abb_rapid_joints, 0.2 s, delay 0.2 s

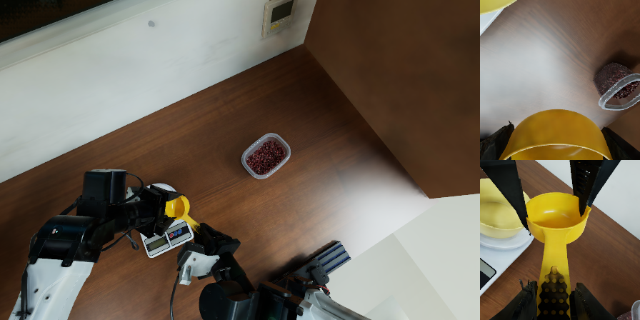R joints 46 49 25 -6 31 -13, 262 -101 196, 89 18 -42, 38 -82 44, 19. L joints -33 118 106 -60 28 -79, 354 -65 178, -3 -54 -84, 69 -62 38, 62. Camera 232 -195 737, 26 -14 -96, -48 -88 0
T_ROB_R: MoveAbsJ [45.5,49.4,25.0,-5.9,31.2,-12.6], vmax, fine, tool0;
T_ROB_R: g_MoveTo 18.6;
T_ROB_L: MoveAbsJ [-32.9,118.2,106.3,-60.2,28.0,-78.7], vmax, fine, tool0;
T_ROB_L: g_MoveTo 61.6;

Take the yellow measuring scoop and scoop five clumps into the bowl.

T_ROB_R: MoveAbsJ [45.5,49.1,24.5,-5.8,31.1,-12.6], vmax, fine, tool0;
T_ROB_R: g_MoveTo 0.0;
T_ROB_L: g_MoveTo 28.0;
